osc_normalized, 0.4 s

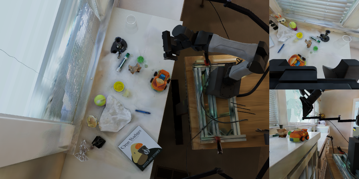R 390 -26 159, 68 19 -71, 28 -96 1, 64. Camera 449 404 1380, 4 -17 -99, -97 -22 -1

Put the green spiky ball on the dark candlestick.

[0.250, -0.052, -0.231, -0.001, 0.014, 0.428, -0.81]
